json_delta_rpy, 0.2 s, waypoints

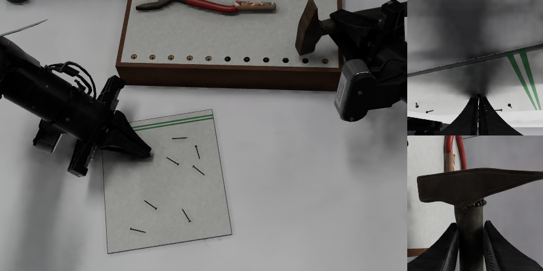R 461 -92 110, 75 64 -18, 27 -4 96, 21. L 320 175 18, -17 -70 -69, 97 -24 1, 0. Camera 3 3 707, 44 11 -89, 7 -99 -9

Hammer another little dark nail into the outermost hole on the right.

{"right": {"position": {"x": -0.2, "y": 0.0, "z": -0.2}, "rotation": {"roll": 0.0, "pitch": 0.0, "yaw": -0.1}, "grip": 0.00}, "left": {"position": {"x": -1.6, "y": 1.2, "z": 16.0}, "rotation": {"roll": 0.2, "pitch": 0.6, "yaw": -0.7}}}
